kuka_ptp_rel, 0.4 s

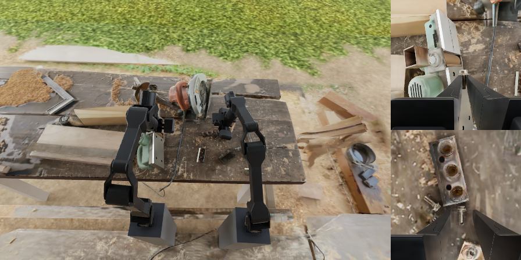R joints 10 142 121 -68 -17 -79, 466 -95 14, -4 30 -95, 100 0 -4, 28. L joints -3 87 82 -62 0 -2, 351 213 197, 40 -2 -91, -2 -100 1, 5. Camera -134 17 965, 53 2 -85, 5 -100 1

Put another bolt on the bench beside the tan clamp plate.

R: PTP_REL {A1 -0.02, A2 -0.11, A3 0.11, A4 0.08, A5 0.00, A6 -0.57}
R: GRIP(0.0)
L: PTP_REL {A1 15.77, A2 -0.39, A3 -2.45, A4 1.49, A5 -5.56, A6 -12.16}
L: GRIP(0.0)
